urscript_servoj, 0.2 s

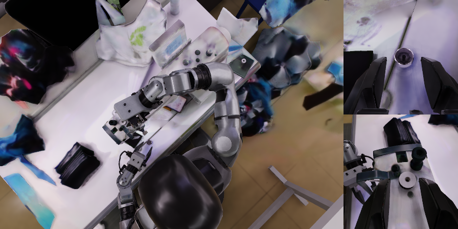R joints -86 -55 35 -18 78 59 29, 255 36 260, 8 83 -55, 99 -12 -4, 30. L joints 12 54 -17 -19 -16 -2 -42, 151 85 25, 26 -82 -51, -95 -31 0, 38. Camera 147 -59 792, 5 -4 -100, -66 -75 0
servoj([-1.5028, -0.9543, 0.6156, -0.3136, 1.3535, 1.0334, 0.5080]) # right
rq_move(162) # right
servoj([0.2009, 0.9391, -0.2979, -0.3255, -0.2816, -0.0430, -0.7281]) # left
rq_move(136) # left

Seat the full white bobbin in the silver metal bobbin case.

servoj([-1.4889, -0.9439, 0.6204, -0.3061, 1.3463, 1.0225, 0.5019]) # right
rq_move(161) # right
servoj([0.1905, 0.9258, -0.3118, -0.3030, -0.2662, -0.0538, -0.7271]) # left
rq_move(134) # left
